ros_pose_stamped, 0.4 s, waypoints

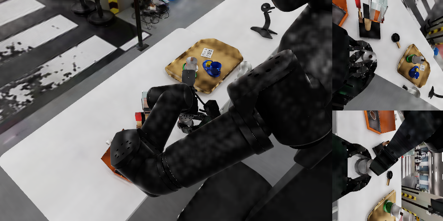R 321 -2 55, 86 -2 -50, -2 -100 0, 56. L 321 5 123, 27 -42 -87, -82 -58 2, 33. Camera 5 535 918, 38 -48 -79, -78 -62 0
right_pose: {position: {x: 0.3205, y: -0.0024, z: 0.0554}, orientation: {x: 0.866, y: -0.010, z: 0.499, w: 0.005}}
right_gripper: {position: 0.0560}
left_pose: {position: {x: 0.3206, y: 0.0046, z: 0.1227}, orientation: {x: 0.860, y: -0.441, z: 0.222, w: 0.128}}
left_gripper: {position: 0.0325}

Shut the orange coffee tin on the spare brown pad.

right_pose: {position: {x: 0.3209, y: -0.0022, z: 0.0554}, orientation: {x: 0.867, y: -0.011, z: 0.499, w: 0.005}}
right_gripper: {position: 0.0154}
left_pose: {position: {x: 0.3551, y: 0.0896, z: 0.1375}, orientation: {x: 0.932, y: -0.287, z: 0.204, w: 0.087}}
left_gripper: {position: 0.0377}
